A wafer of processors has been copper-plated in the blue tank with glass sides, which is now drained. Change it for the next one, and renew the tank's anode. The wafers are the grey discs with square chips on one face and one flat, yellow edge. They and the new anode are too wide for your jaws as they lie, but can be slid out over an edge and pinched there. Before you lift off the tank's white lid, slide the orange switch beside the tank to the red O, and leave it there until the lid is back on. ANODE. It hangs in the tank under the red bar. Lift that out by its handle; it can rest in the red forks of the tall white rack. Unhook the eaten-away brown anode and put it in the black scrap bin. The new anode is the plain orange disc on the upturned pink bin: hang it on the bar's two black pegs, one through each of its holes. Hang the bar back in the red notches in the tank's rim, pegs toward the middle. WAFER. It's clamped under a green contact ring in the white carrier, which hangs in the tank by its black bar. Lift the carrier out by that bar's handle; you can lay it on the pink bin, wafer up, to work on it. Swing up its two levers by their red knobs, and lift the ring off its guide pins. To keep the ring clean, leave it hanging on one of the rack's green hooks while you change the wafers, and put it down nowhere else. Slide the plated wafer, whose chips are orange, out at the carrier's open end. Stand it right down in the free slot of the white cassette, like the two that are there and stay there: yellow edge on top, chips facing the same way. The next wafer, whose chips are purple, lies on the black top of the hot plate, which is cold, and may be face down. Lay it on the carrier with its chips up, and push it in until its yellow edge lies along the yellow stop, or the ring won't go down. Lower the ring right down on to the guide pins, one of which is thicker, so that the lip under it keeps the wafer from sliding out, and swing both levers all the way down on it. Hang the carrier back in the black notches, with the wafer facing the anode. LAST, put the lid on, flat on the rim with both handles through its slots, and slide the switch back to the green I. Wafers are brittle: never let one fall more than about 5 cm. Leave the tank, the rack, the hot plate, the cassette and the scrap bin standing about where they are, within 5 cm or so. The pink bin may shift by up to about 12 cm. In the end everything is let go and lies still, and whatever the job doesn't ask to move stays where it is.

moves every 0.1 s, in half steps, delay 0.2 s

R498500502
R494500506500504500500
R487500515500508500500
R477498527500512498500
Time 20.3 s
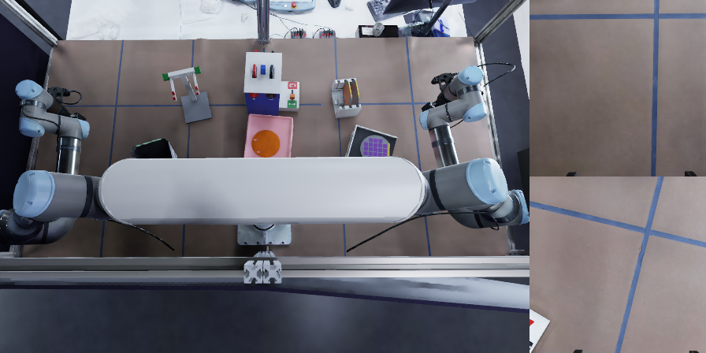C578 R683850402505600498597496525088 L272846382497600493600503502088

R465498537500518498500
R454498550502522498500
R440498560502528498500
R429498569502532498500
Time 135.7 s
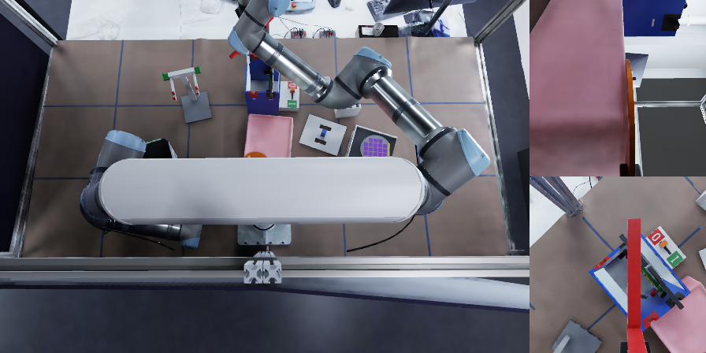C578 R476770446500600500575499433014 L475874331580499560499400500005

L500476502
L500464502
L500454500
L500450498
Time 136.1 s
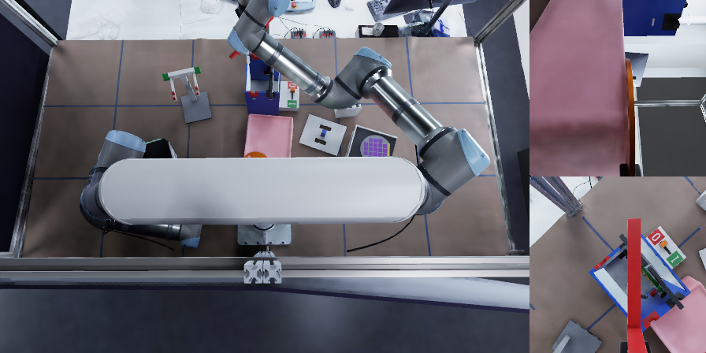C578 R476770446500600500575499433014 L474874331580500560500400500005

L500448498
L500460498
L502472500
L502482500
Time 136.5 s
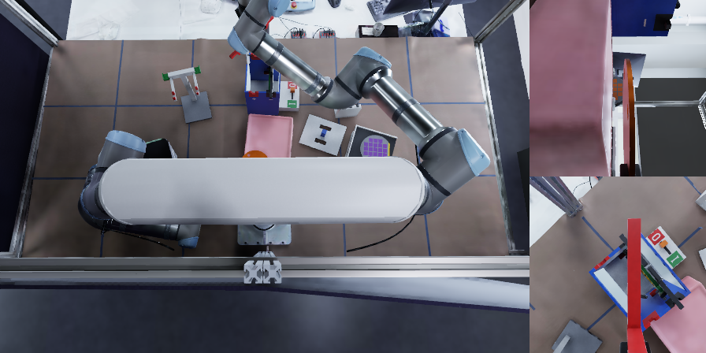C578 R476770446500600500575499433014 L474868331580500560500400500005

L502490500
L502494500
L500496500
L500496500
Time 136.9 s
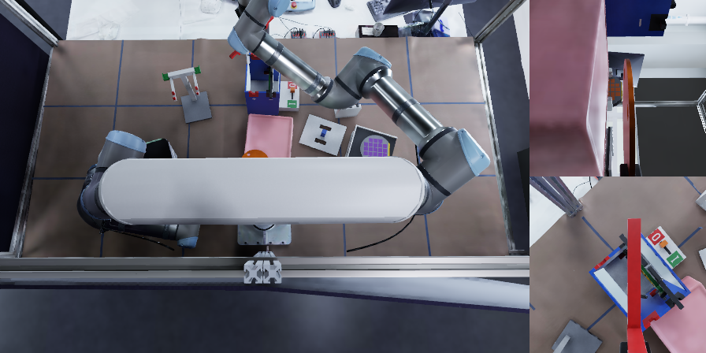C578 R476770446500600500575499433014 L474866331580500560500400500005

hold
hold
hold
hold
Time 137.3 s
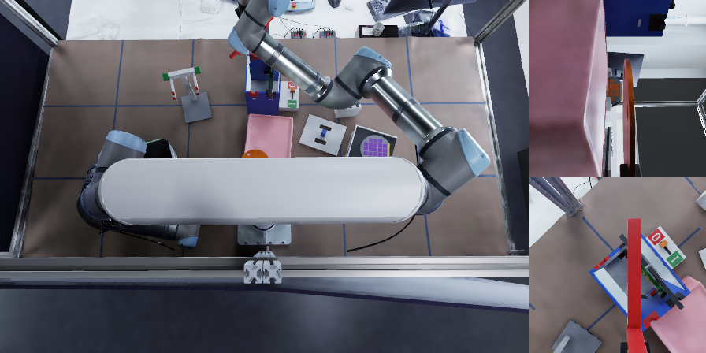C578 R476770446500600500575499433014 L474865331580499560499400500005

hold
L498490510494494492495
L493462536479480471495
L485430571458460442495
L470406599436442410495
L454400612422432391495
L446414606419432385495
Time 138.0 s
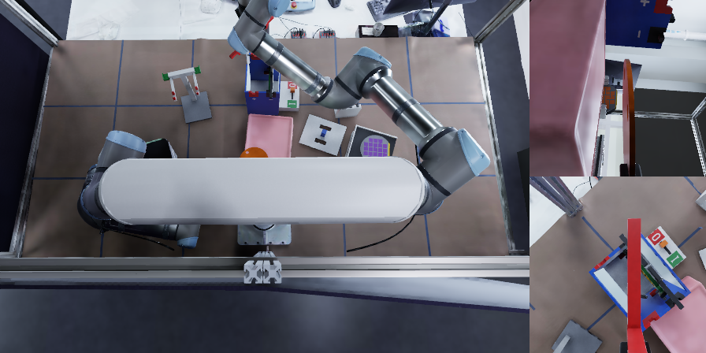C578 R476770446500600500575499433014 L474862335575496566489401507005

L449438582432444401495
L464462553453462430495
L477480531470478457495
L489490514485488477495
